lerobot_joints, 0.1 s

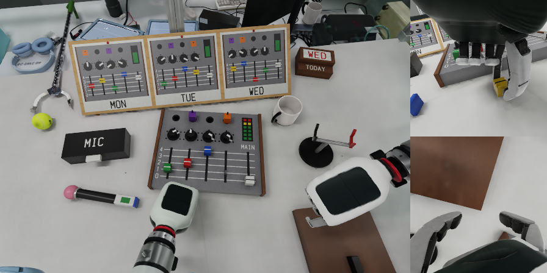R joints 45 -95 141 -200 -143 -147, 208 -320 149, 0 0 -100, -26 97 0, 51, tips 30 98 209, 31 162 208, 11 102 144, -14 105 142, -31 108 141. L joints 7 -139 -103 79 28 89, 280 45 18, 0 0 -100, 98 -20 0, 43, tips -31 93 213, -33 150 214, -14 98 148, 10 103 143, 26 109 141. Camera 157 -4 779, 46 -5 -89, -12 -99 0
{"right_j1.pos": 44.8, "right_j2.pos": -94.7, "right_j3.pos": 140.9, "right_j4.pos": -200.1, "right_j5.pos": -143.5, "right_j6.pos": -147.2, "right_grip.pos": 55, "right_thumb_x.pos": 29.8, "right_thumb_y.pos": 97.6, "right_thumb_z.pos": 208.6, "right_index_x.pos": 30.7, "right_index_y.pos": 162.5, "right_index_z.pos": 208.2, "right_middle_x.pos": 10.9, "right_middle_y.pos": 102.2, "right_middle_z.pos": 144.1, "right_ring_x.pos": -14.0, "right_ring_y.pos": 104.6, "right_ring_z.pos": 142.2, "right_little_x.pos": -31.4, "right_little_y.pos": 107.9, "right_little_z.pos": 141.3, "left_j1.pos": 7.3, "left_j2.pos": -139.1, "left_j3.pos": -102.7, "left_j4.pos": 78.8, "left_j5.pos": 28.3, "left_j6.pos": 89.2, "left_grip.pos": 46, "left_thumb_x.pos": -30.8, "left_thumb_y.pos": 92.9, "left_thumb_z.pos": 213.5, "left_index_x.pos": -33.2, "left_index_y.pos": 149.6, "left_index_z.pos": 214.4, "left_middle_x.pos": -14.5, "left_middle_y.pos": 97.8, "left_middle_z.pos": 147.9, "left_ring_x.pos": 9.7, "left_ring_y.pos": 103.4, "left_ring_z.pos": 143.3, "left_little_x.pos": 26.4, "left_little_y.pos": 108.7, "left_little_z.pos": 140.8}

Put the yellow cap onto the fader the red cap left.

{"right_j1.pos": 44.8, "right_j2.pos": -94.7, "right_j3.pos": 140.9, "right_j4.pos": -200.1, "right_j5.pos": -143.5, "right_j6.pos": -147.2, "right_grip.pos": 56, "right_thumb_x.pos": 29.7, "right_thumb_y.pos": 98.0, "right_thumb_z.pos": 208.4, "right_index_x.pos": 30.6, "right_index_y.pos": 161.7, "right_index_z.pos": 208.2, "right_middle_x.pos": 10.9, "right_middle_y.pos": 102.2, "right_middle_z.pos": 144.1, "right_ring_x.pos": -14.0, "right_ring_y.pos": 104.6, "right_ring_z.pos": 142.2, "right_little_x.pos": -31.4, "right_little_y.pos": 107.9, "right_little_z.pos": 141.3, "left_j1.pos": 7.3, "left_j2.pos": -138.9, "left_j3.pos": -103.1, "left_j4.pos": 78.3, "left_j5.pos": 28.3, "left_j6.pos": 89.8, "left_grip.pos": 24, "left_thumb_x.pos": -29.5, "left_thumb_y.pos": 97.5, "left_thumb_z.pos": 211.4, "left_index_x.pos": -31.4, "left_index_y.pos": 139.7, "left_index_z.pos": 211.6, "left_middle_x.pos": -14.5, "left_middle_y.pos": 97.8, "left_middle_z.pos": 147.9, "left_ring_x.pos": 9.7, "left_ring_y.pos": 103.4, "left_ring_z.pos": 143.3, "left_little_x.pos": 26.4, "left_little_y.pos": 108.7, "left_little_z.pos": 140.6}
